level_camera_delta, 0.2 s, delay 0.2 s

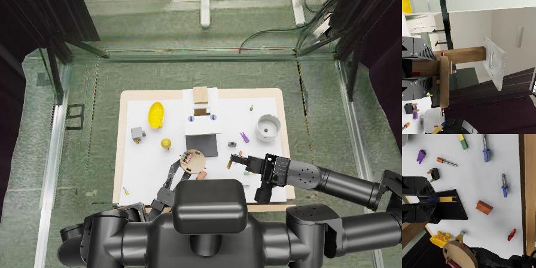R 141 1171 317, -48 78 40, -85 -53 1, 11. L -57 1181 297, 45 -16 88, 89 12 -44, 28. Camera 1334, 1 94 34, 100 -1 0

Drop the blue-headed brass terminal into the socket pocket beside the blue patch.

R489464506529481507489 L500500500500500500486
